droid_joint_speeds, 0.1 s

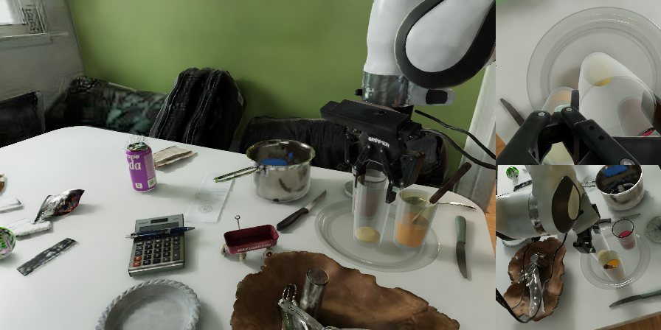R joints 11 10 -4 -139 2 151 100, 489 57 121, 0 0 -100, 100 -9 0, 64. Camera 229 557 428, 71 -56 -43, -63 -78 -3

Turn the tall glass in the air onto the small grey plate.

[0.01, -0.23, -0.02, 0.02, -0.04, -0.24, 0.03, 0.73]
